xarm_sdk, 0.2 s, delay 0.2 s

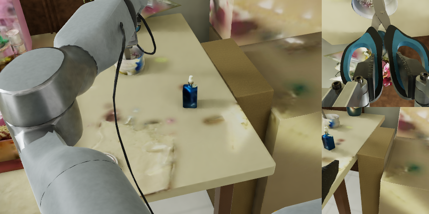R 423 -338 218, 94 23 -24, 24 -97 3, 100. L 892 127 204, 80 -7 -60, 9 100 0, 24. Camera -58 227 696, 75 -15 -64, -24 -97 -5
right.set_servo_cartesian([422.6, -337.7, 217.7, 173.1, -75.9, 20.7])
right.set_gripper_position(850)
left.set_servo_cartesian([891.9, 126.7, 203.9, 179.7, 53.4, 174.3])
left.set_gripper_position(201)

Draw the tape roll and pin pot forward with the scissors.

left.set_servo_cartesian([864.8, 123.6, 210.3, 179.9, 48.0, 173.6])
left.set_gripper_position(1)
